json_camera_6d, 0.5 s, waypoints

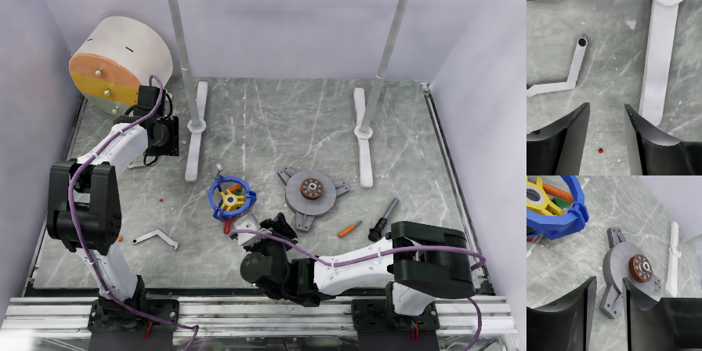R 25 105 912, -18 -75 64, 74 -53 -41, 27. L -265 -68 1041, -4 -3 100, 100 1 4, 38. Camera 954, 4 -51 -86
{"right": {"position": [0.025, 0.105, 0.912], "rotation": [-0.646, -0.405, -0.646, 0.743, -0.529, -0.411], "gripper": 0.027}, "left": {"position": [-0.265, -0.068, 1.041], "rotation": [0.009, -0.999, -0.034, 0.999, 0.008, 0.038], "gripper": 0.038}}

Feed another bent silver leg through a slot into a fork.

{"right": {"position": [0.026, 0.105, 0.912], "rotation": [-0.648, -0.405, -0.645, 0.742, -0.530, -0.412], "gripper": 0.028}, "left": {"position": [-0.301, -0.107, 1.065], "rotation": [0.239, -0.939, -0.247, 0.958, 0.270, -0.098], "gripper": 0.039}}
